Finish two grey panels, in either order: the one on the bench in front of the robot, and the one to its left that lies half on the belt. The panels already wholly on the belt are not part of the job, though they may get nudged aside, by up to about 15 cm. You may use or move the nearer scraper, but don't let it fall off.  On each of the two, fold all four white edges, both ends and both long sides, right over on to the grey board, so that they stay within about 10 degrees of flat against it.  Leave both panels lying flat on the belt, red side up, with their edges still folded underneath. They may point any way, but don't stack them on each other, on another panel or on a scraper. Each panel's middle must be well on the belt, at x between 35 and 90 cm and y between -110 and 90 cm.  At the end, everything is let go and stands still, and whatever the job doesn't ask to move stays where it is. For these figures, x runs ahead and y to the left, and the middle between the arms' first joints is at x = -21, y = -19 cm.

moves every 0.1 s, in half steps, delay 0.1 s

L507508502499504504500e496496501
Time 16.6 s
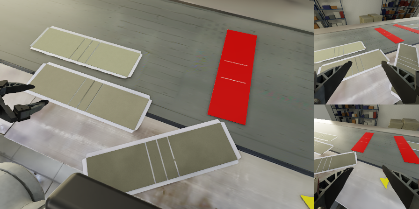C560 R602627257500558581600500500083e547631165 L413627335556556561574500432082e391631228

L526528502498516513500e485488507
L551558500496532527500e471476516
L573586491493548536500e459466524
L588610473492562540500e453456530
L594626448491572543500e451448535
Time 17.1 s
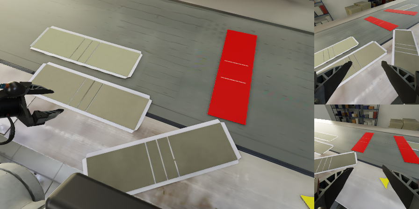C560 R602627257500558581600500500083e547631165 L422638335557567548557510419082e386627231

L591638419488580542500e451444542
L578638392485584539500e454444547
L559628373483582533500e461446547
L540610365485578524500e468450544
L523588370484566516500e476458537
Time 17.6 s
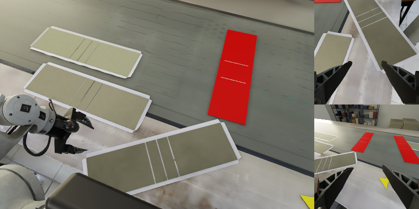C560 R602627257500558581600500500083e547631165 L443673311546589499480510403082e374614242

L509564392485550511500e485468530
L500536430490532508500e490480520
L499514471497512503500e496490508
L500502494
hold
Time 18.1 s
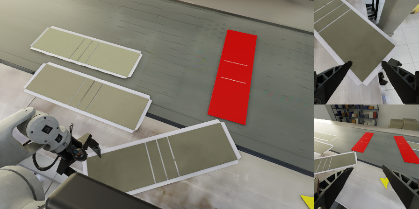C560 R602627257500558581600500500083e547631165 L445684293536591479451500413082e371607248

hold
hold
R499500504e503500501
R499502515503498501500e506504506
R494504532506494504500e515508512
R490506547509490508500e521510518
